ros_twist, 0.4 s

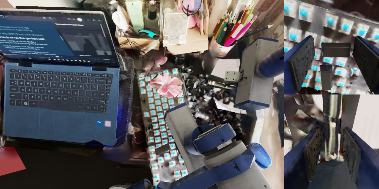R 556 -203 16, 12 -2 -99, 97 -21 12, 25. L 383 -43 26, 3 -2 -100, -91 -41 -2, 47. Camera 347 45 592, 30 4 -95, 3 -100 -3

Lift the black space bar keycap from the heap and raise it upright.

right_twist: {linear: {x: 0.002, y: 0.000, z: -0.004}, angular: {x: 0.00, y: 0.00, z: -0.01}}
right_gripper: {position: 0.005}
left_twist: {linear: {x: 0.000, y: 0.000, z: 0.000}, angular: {x: 0.00, y: 0.00, z: 0.00}}
left_gripper: {position: 0.048}
